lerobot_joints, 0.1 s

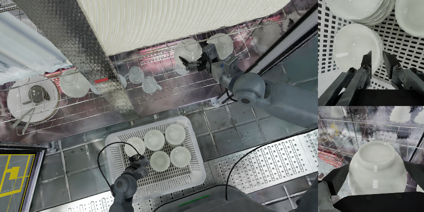R joints 10 30 -49 110 93 -21 30, 646 -148 537, 84 32 -44, 36 -93 1, 99. L joints 83 -55 -14 -107 41 22 47, 326 201 103, 37 -23 -90, -93 -16 -34, 21. Camera 296 95 1318, 21 -7 -98, -32 -95 0
{"right_j1.pos": 10.3, "right_j2.pos": 29.7, "right_j3.pos": -49.1, "right_j4.pos": 110.3, "right_j5.pos": 92.9, "right_j6.pos": -20.6, "right_j7.pos": 29.7, "right_grip.pos": 97, "left_j1.pos": 82.7, "left_j2.pos": -55.1, "left_j3.pos": -14.2, "left_j4.pos": -107.2, "left_j5.pos": 41.5, "left_j6.pos": 21.7, "left_j7.pos": 47.3, "left_grip.pos": 21}

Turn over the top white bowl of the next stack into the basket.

{"right_j1.pos": 11.4, "right_j2.pos": 29.7, "right_j3.pos": -48.6, "right_j4.pos": 110.6, "right_j5.pos": 94.1, "right_j6.pos": -21.9, "right_j7.pos": 30.2, "right_grip.pos": 57, "left_j1.pos": 83.3, "left_j2.pos": -54.4, "left_j3.pos": -14.7, "left_j4.pos": -108.8, "left_j5.pos": 41.2, "left_j6.pos": 22.4, "left_j7.pos": 48.0, "left_grip.pos": 22}
